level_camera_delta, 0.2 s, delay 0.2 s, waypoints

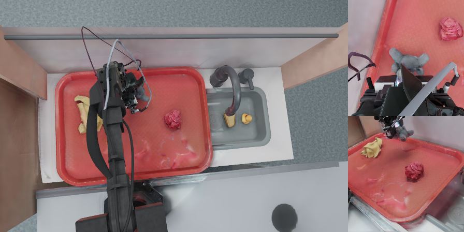R -18 603 144, 17 98 7, 40 -1 -92, 21. Camera 760, 16 98 15, 99 -16 0

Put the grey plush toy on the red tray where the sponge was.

R484548514500501501494
